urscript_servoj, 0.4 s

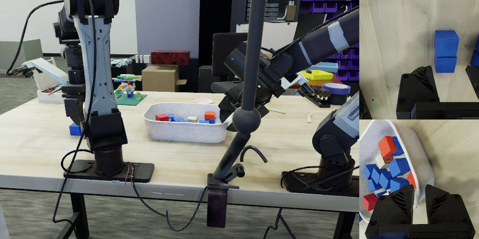R joints 64 59 27 -20 24 94, 193 -28 58, 62 32 -72, -40 -66 -64, 17. L joints 36 89 60 -61 0 -54, 211 397 48, 0 0 -100, 100 -1 0, 53. Camera -547 22 349, 93 10 -36, 11 -99 0
servoj([1.1196, 1.0263, 0.4731, -0.3537, 0.4264, 1.6443]) # right
rq_move(210) # right
servoj([0.6204, 1.5482, 1.0462, -1.0642, 0.0033, -0.9382]) # left
rq_move(109) # left

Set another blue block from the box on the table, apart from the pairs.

rq_move(212) # right
servoj([0.4149, 1.5500, 1.2664, -1.2808, -0.0033, -0.8578]) # left
rq_move(133) # left
